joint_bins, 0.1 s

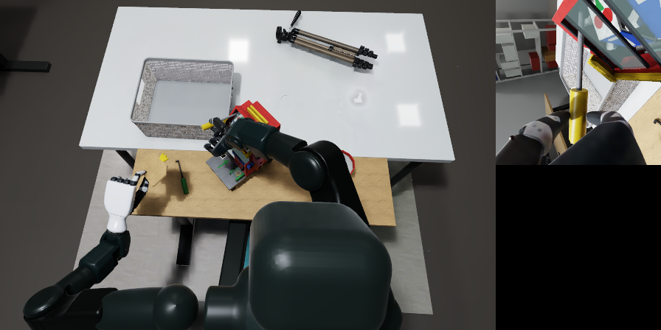R joints -123 -1 128 31 -128 3 -33, 527 192 261, 77 45 -45, -43 -15 -89, 16, tips -31 63 213, -23 97 206, -28 67 143, -46 80 131, -69 90 130. L joints 5 73 -35 -12 24 12 70, 372 383 228, 86 -48 -16, 32 28 91, 4, tips 10 82 216, 3 109 212, 16 73 152, 34 84 140, 58 94 142. Camera 22 49 1137, 39 3 -92, 3 -100 -1

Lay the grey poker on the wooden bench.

126 131 126 129 130 125 127 0 128 128 128 128 128 128 128 128 128 128 128 128 128 128 128 128 128 128 128 128 128 128 0 128 128 128 128 128 128 128 128 128 128 128 128 128 128 128
